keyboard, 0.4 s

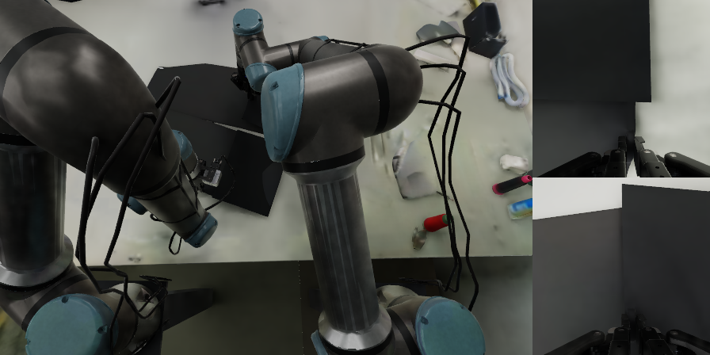R -36 888 599, 0 100 0, 95 0 -30, 9. L -196 914 279, 0 100 0, -29 -1 -96, 11. Camera 948, 2 95 32, 100 -2 0

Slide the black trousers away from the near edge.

R> a3 w1 q2 x9 L> d8 s3 q2 x11
